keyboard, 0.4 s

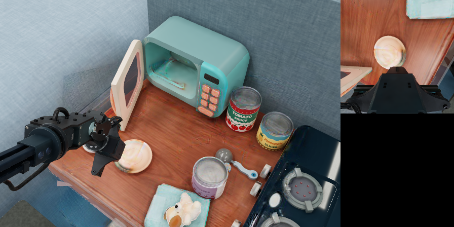R -105 525 314, 13 95 29, -31 31 -90, 0. Camera 600, 0 79 61, 100 0 0

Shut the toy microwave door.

> a48 r11 w57 k13 q12 l16
